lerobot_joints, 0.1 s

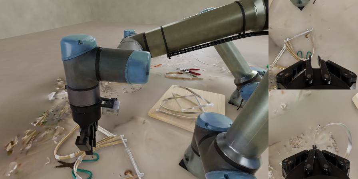R joints 104 -48 69 -114 -95 -55, 712 -16 81, 5 -6 -100, -93 36 -7, 1. L joints 126 -102 121 -111 -89 -3, 237 648 196, 2 4 -100, -65 76 2, 28. Camera -107 822 594, 60 -64 -48, -73 -68 0
{"right_j1.pos": 103.6, "right_j2.pos": -48.0, "right_j3.pos": 68.9, "right_j4.pos": -113.6, "right_j5.pos": -94.6, "right_j6.pos": -54.6, "right_grip.pos": 1, "left_j1.pos": 126.3, "left_j2.pos": -102.0, "left_j3.pos": 120.6, "left_j4.pos": -111.5, "left_j5.pos": -89.5, "left_j6.pos": -3.5, "left_grip.pos": 32}

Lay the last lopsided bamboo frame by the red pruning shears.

{"right_j1.pos": 103.6, "right_j2.pos": -48.5, "right_j3.pos": 68.6, "right_j4.pos": -113.0, "right_j5.pos": -94.6, "right_j6.pos": -54.6, "right_grip.pos": 0, "left_j1.pos": 126.3, "left_j2.pos": -102.0, "left_j3.pos": 120.6, "left_j4.pos": -111.5, "left_j5.pos": -89.5, "left_j6.pos": -3.5, "left_grip.pos": 31}
